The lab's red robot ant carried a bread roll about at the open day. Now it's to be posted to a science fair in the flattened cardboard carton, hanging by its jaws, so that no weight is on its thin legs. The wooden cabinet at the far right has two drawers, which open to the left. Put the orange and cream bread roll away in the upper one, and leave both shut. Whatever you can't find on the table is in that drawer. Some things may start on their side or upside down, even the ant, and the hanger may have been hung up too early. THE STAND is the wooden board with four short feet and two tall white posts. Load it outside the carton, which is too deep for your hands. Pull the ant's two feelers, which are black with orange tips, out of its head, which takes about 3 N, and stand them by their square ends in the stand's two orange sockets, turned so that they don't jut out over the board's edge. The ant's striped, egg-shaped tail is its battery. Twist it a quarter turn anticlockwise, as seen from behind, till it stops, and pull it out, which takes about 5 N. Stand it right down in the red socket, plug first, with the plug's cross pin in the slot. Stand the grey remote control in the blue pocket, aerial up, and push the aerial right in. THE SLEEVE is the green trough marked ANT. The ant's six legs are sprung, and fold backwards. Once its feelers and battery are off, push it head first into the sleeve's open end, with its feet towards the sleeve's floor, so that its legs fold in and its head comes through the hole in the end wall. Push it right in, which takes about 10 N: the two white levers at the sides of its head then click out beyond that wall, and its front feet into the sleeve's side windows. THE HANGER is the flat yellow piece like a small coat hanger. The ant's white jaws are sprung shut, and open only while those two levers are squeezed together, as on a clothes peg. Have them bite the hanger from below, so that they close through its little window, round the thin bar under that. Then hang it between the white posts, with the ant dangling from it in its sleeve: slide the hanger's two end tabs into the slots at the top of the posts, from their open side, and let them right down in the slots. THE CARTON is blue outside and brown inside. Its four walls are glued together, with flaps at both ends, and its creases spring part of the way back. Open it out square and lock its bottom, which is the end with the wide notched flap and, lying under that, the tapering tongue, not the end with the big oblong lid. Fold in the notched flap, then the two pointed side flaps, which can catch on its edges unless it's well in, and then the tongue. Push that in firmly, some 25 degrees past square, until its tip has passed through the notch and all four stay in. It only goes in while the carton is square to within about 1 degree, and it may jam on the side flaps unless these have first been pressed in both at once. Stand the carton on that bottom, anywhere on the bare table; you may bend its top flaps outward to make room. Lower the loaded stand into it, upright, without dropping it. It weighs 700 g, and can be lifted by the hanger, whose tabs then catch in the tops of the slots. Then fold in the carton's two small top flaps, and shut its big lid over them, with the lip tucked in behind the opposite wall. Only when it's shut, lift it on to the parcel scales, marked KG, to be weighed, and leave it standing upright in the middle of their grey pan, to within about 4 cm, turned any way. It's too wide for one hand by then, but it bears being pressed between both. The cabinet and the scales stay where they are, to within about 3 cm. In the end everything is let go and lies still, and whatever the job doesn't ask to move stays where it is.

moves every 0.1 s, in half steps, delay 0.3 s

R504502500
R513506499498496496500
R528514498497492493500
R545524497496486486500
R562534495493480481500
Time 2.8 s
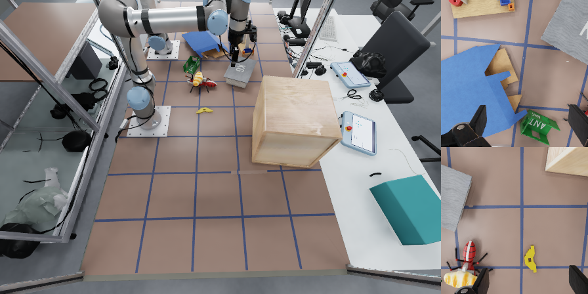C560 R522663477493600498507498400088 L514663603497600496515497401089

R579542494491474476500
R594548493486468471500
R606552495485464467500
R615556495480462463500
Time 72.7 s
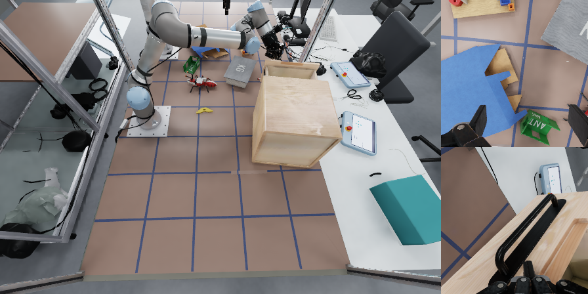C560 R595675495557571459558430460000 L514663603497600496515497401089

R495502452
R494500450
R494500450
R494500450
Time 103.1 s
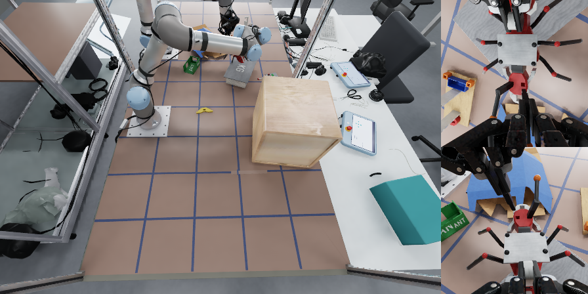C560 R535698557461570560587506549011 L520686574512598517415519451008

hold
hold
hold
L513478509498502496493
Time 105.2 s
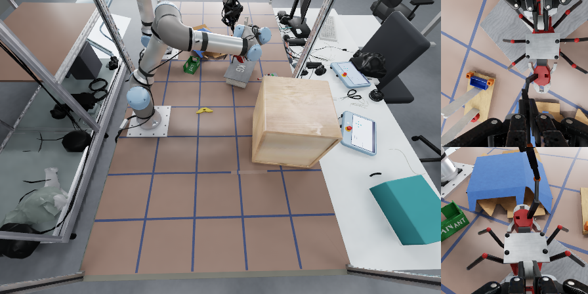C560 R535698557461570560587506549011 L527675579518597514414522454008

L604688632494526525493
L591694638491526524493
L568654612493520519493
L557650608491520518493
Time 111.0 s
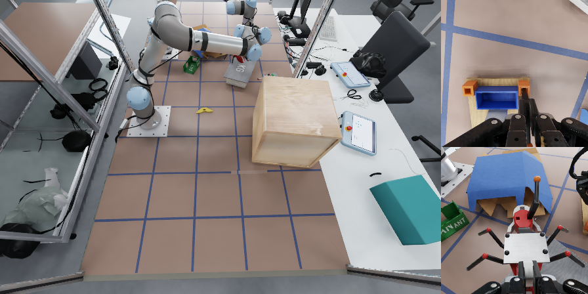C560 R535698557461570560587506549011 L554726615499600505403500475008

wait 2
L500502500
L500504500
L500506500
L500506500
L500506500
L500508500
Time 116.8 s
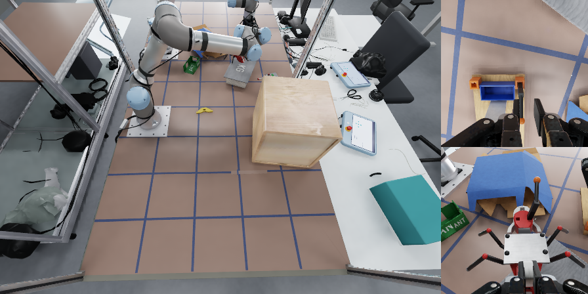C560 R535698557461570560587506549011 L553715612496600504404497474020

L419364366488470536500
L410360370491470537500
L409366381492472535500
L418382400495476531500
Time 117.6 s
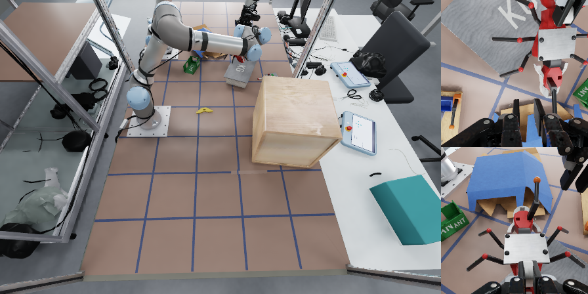C560 R535698557461570560587506549011 L537687584471595491415470456020

L494492492
L498496496
hold
hold
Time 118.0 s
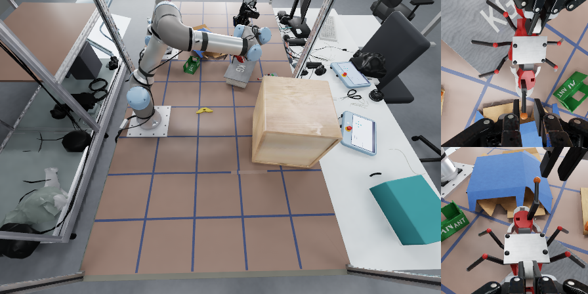C560 R535698557461570560587506549011 L533682580467594490419466453020

hold
hold
hold
L496514500
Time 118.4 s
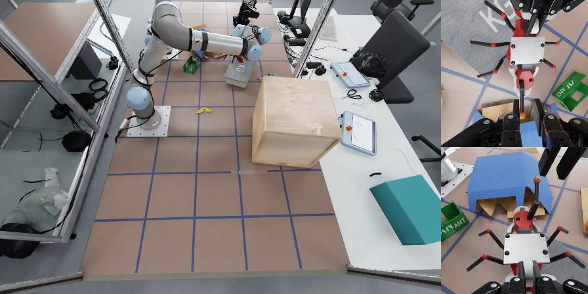C560 R535698557461570560587506549011 L533681580466594490419466453020

L493524499497500499500
L488532499
L488536497496500497500
L488534499
L488534499496500497500
L488530499
L489528501
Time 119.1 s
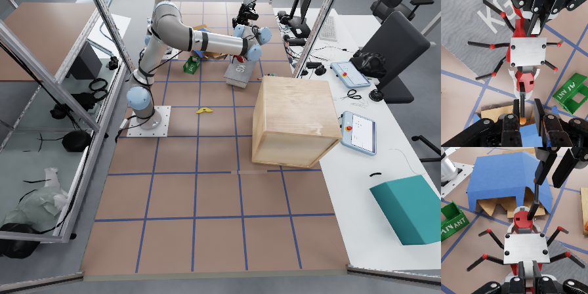C560 R535698557461570560587506549011 L532684579467594489419466453020

L491522500
L494520501
L493518499
L493516499
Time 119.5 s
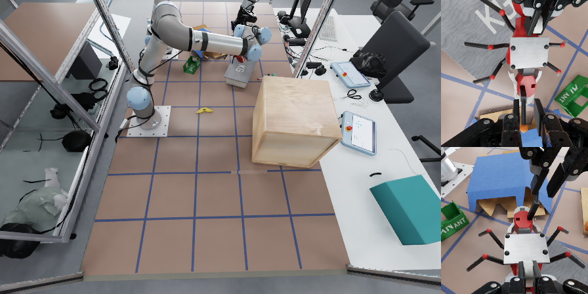C560 R535698557461570560587506549011 L530688579468594488418466453020

L493516499
L495514498
L495514498
L495512498
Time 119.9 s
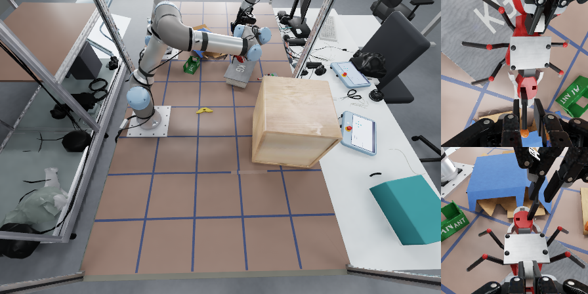C560 R535698557461570560587506549011 L530690579468594488418466453020

L496512500
L496510500
L496510500
L496508500
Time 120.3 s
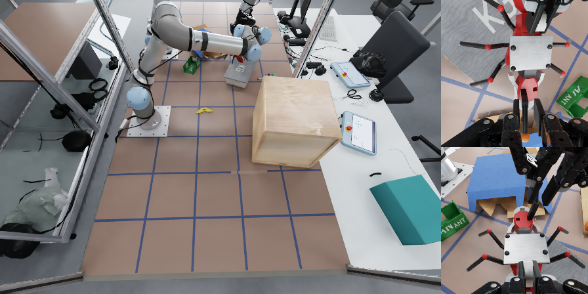C560 R535698557461570560587506549011 L529692579468594488418466453020

L497508499
L497508499
L497506499
L497508499
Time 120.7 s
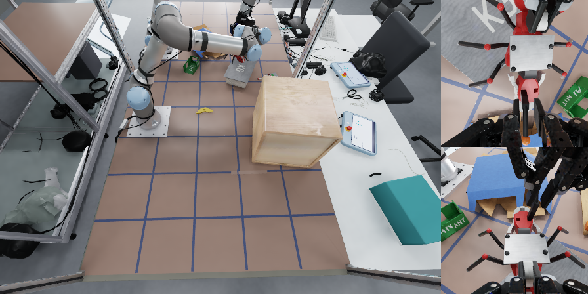C560 R535698557461570560587506549011 L529693579468594488418466453020

L496508497
L495508498
L495508498
L496506500
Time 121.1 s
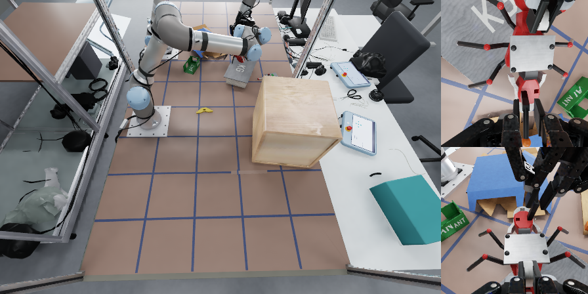C560 R535698557461570560587506549011 L529694578468594488418466453020

L497506499
L497504499
hold
hold
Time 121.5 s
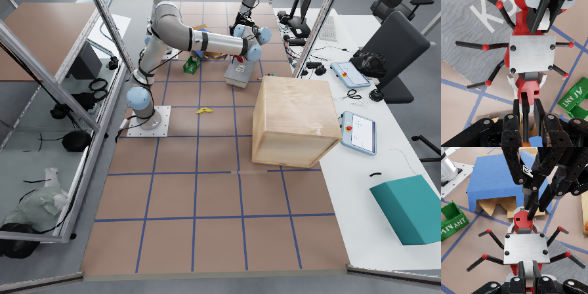C560 R535698557461570560587506549011 L528695578468594488418466453020

hold
hold
L500500500499500498500
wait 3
L501500502497502499481
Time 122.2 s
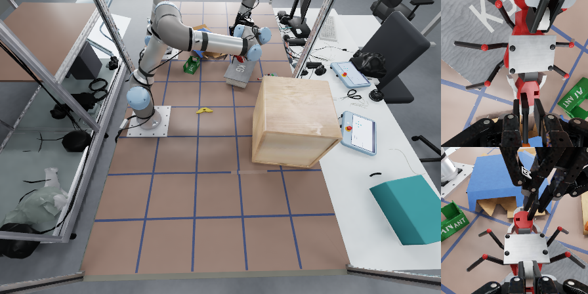C560 R535698557461570560587506549011 L528696578468594488418466453020

L501500502497500499481
L501500502498500501481
hold
L500500500500500500493
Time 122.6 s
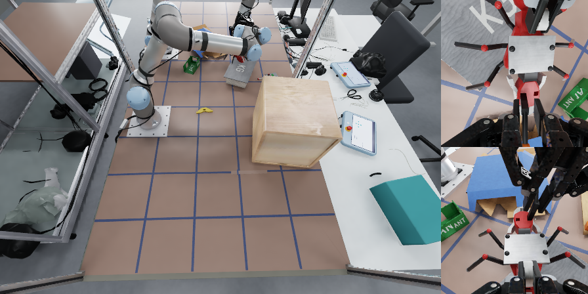C560 R535698557461570560587506549011 L528696578469594487418466454020

L500500500500500500493
L500500500500500500493
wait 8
L503498501
L503496501
L504492503
L504490503
L504492503
L503496501
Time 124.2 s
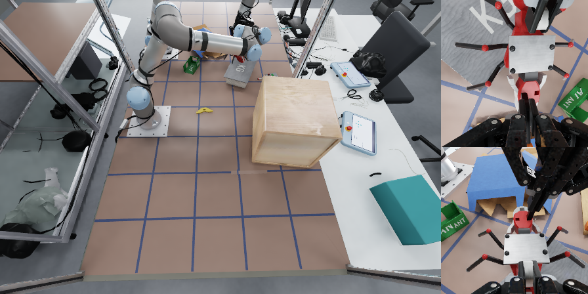C560 R535698557461570560587506549011 L528695578469594487418466454008

hold
hold
hold
hold
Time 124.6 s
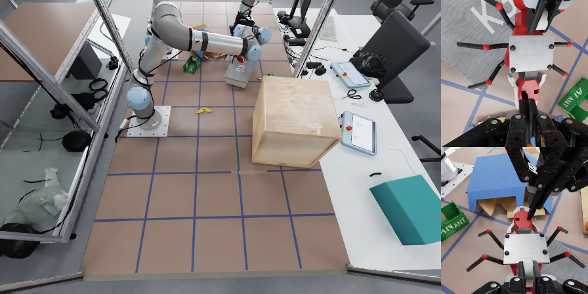C560 R535698557461570560587506549011 L528694578469594486418466454008

L504490503
L506478504
L510468507
L511462508
L511458508
L511456508503500501493
L508466507
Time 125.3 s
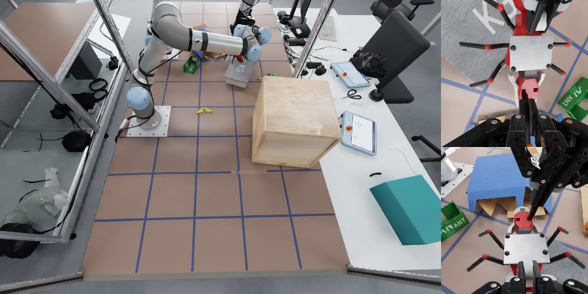C560 R535698557461570560587506549011 L529692579469594486418466454008

L504476505
L504488503
L501494502
hold
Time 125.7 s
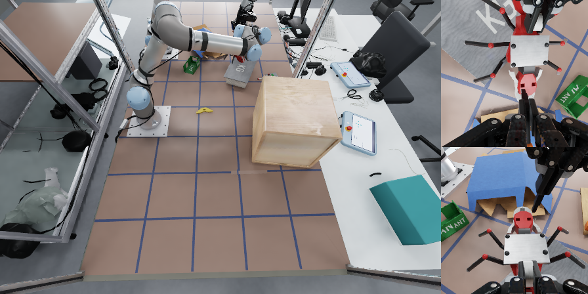C560 R535698557461570560587506549011 L531687580469594487418466454008

hold
hold
hold
hold
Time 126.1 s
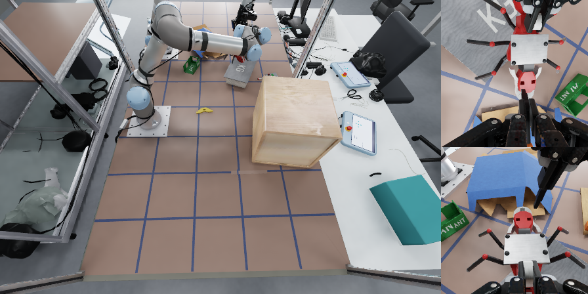C560 R535698557461570560587506549011 L531686580468594488418466454008

hold
hold
hold
hold
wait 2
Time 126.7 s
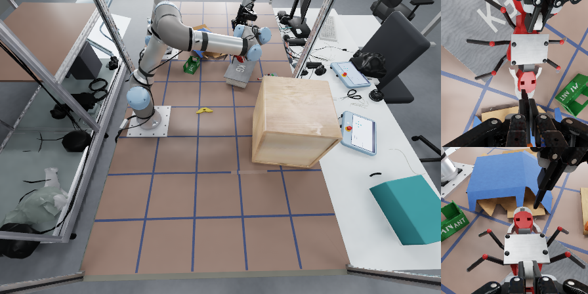C560 R535698557461570560587506549011 L531686580468594488418466454008

L519510513500502496493
L568542546502510486493
L631584595509522472493
L688626646514532460493
L664608628514528465493
L678618653517530461493
L665612654520528462493
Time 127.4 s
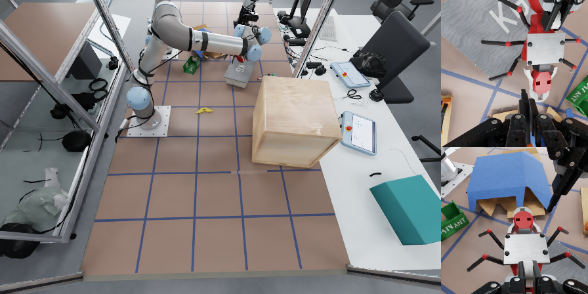C560 R535698557461570560587506549011 L538691585473596490415471457008

L642596639519524469493
L602570605516518477493
L562546566509512487493
L533526538506506493493
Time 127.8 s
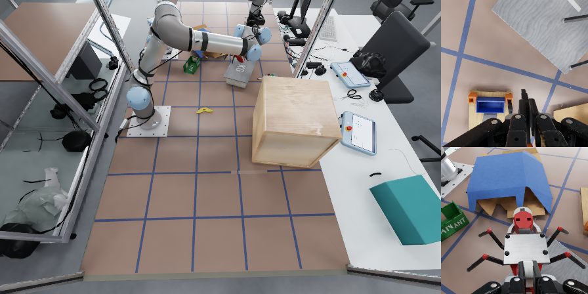C560 R535698557461570560587506549011 L559705602489599499406489467008

L516514519
L507508510
L503504505
L501504502
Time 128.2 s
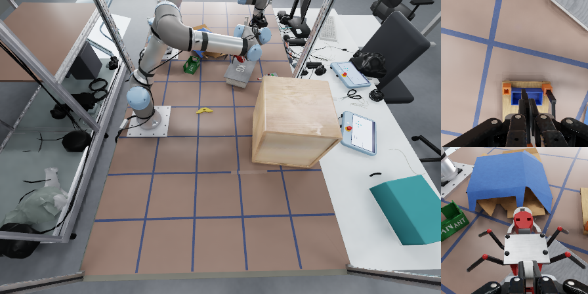C560 R535698557461570560587506549011 L569711612496600504404497472008

hold
hold
hold
hold
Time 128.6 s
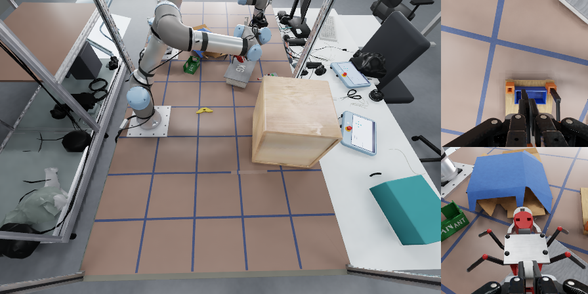C560 R535698557461570560587506549011 L570712613497600504404498472008

L508518512502502499493
L519556535504506498493
L527576547505506496493
L522568543505506496493
L517550532
L508528518
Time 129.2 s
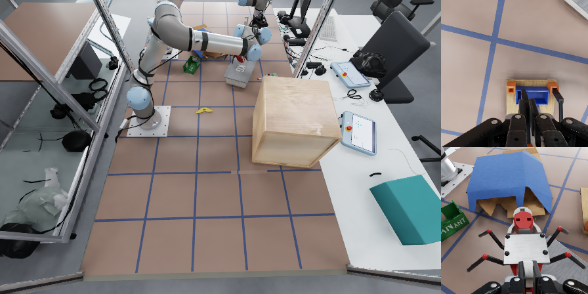C560 R535698557461570560587506549011 L570714614497600505404498473008

L504514509
L503506505
L502502504
hold
